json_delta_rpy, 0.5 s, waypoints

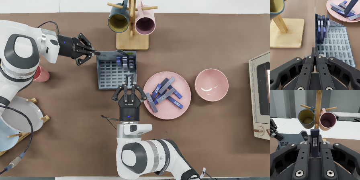R 563 18 191, 100 0 -6, 0 -100 5, 18. L 683 157 131, 1 -77 -63, -100 -1 0, 3. Camera 439 -1 854, 12 0 -99, -1 -100 0

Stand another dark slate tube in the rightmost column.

{"right": {"position": {"x": 20.1, "y": -3.5, "z": -16.2}, "rotation": {"roll": 2.5, "pitch": 0.8, "yaw": 0.6}, "grip": 0.00}, "left": {"position": {"x": -0.8, "y": 3.0, "z": -3.8}, "rotation": {"roll": 0.6, "pitch": 0.6, "yaw": -0.4}, "grip": 0.00}}
